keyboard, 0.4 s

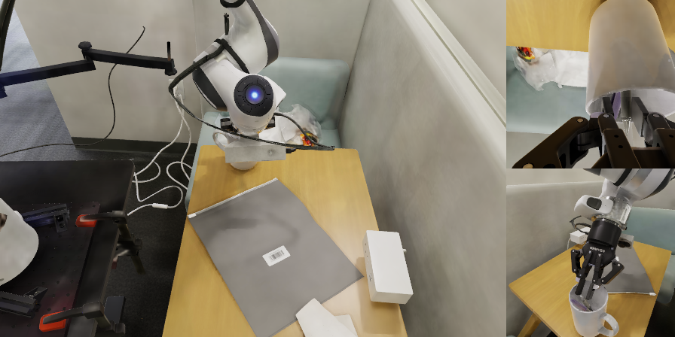R -17 586 739, -5 74 67, -100 0 -8, 25. Camera 713, 0 71 71, 100 0 0

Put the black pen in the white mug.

> d1 r31 s15 x1
